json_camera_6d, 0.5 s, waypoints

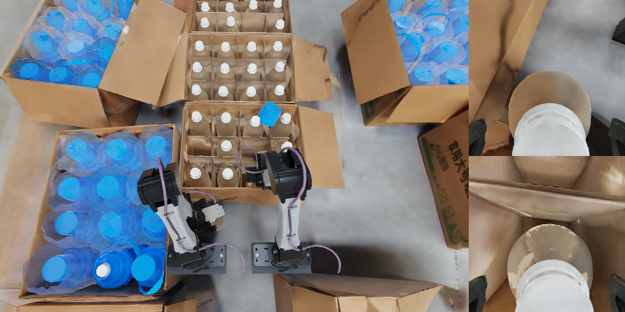R 118 72 1093, -5 -8 100, 99 -10 4, 89. L -102 258 1016, 40 14 90, 38 87 -31, 89. Camera 1388, 1 -33 -94
{"right": {"position": [0.118, 0.072, 1.093], "rotation": [-0.100, -0.992, -0.082, 0.994, -0.103, 0.040], "gripper": 0.089}, "left": {"position": [-0.102, 0.258, 1.016], "rotation": [0.831, -0.470, -0.296, 0.384, 0.871, -0.306], "gripper": 0.089}}

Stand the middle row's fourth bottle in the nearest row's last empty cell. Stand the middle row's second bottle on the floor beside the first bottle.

{"right": {"position": [0.119, 0.061, 1.053], "rotation": [-0.100, -0.993, -0.070, 0.994, -0.103, 0.041], "gripper": 0.090}, "left": {"position": [-0.101, 0.225, 0.944], "rotation": [0.826, -0.496, -0.268, 0.415, 0.857, -0.306], "gripper": 0.090}}
